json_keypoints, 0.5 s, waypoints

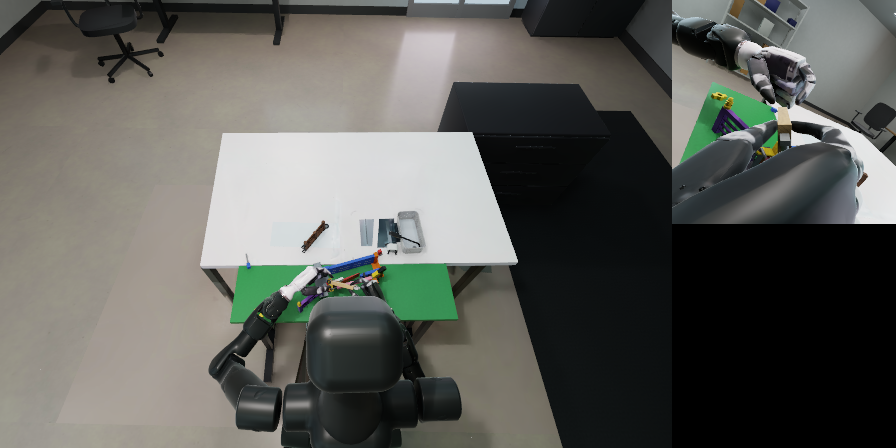R 376 -37 160, 31 95 0, 82 -26 51, 11, tips 3 95 165, 2 128 183, -10 96 122, -27 101 119, -48 106 117. L 398 28 162, -11 -94 -31, 84 -26 49, 26, tips -4 102 164, -3 148 172, 7 110 114, 24 113 115, 42 111 114. Camera -88 40 1249, 56 -3 -83, -4 -100 1
{"right": {"points": [339.1, -151.1, 160.7, 363.1, -32.8, 152.4, 388.7, -41.0, 168.5], "thumb": [2.6, 95.1, 164.8], "index": [1.5, 128.4, 183.2], "middle": [-10.4, 95.9, 121.6], "ring": [-27.3, 101.2, 119.3], "little": [-47.8, 105.9, 117.5]}, "left": {"points": [411.1, 141.1, 199.7, 417.4, 21.9, 173.6, 378.5, 33.9, 151.0], "thumb": [-4.5, 101.5, 163.9], "index": [-3.1, 147.8, 172.0], "middle": [6.6, 109.7, 114.2], "ring": [24.3, 112.5, 115.4], "little": [42.3, 110.6, 113.6]}}

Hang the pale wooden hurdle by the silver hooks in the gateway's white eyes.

{"right": {"points": [340.1, -153.1, 157.4, 368.5, -36.1, 155.6, 385.1, -41.7, 165.2]}, "left": {"points": [410.4, 138.2, 199.2, 416.6, 19.3, 172.0, 378.3, 31.1, 150.1]}}
